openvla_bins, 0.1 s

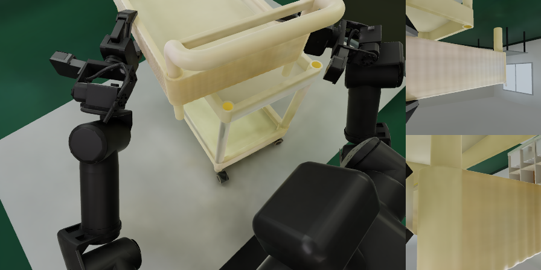R 188 -270 642, -94 -30 19, -1 -52 -85, 41. L -158 -252 612, 20 -84 51, 0 -52 -85, 76. Camera 980, 0 -51 -86

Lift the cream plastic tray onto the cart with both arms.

140 124 132 128 128 127 1 139 125 131 128 128 127 84
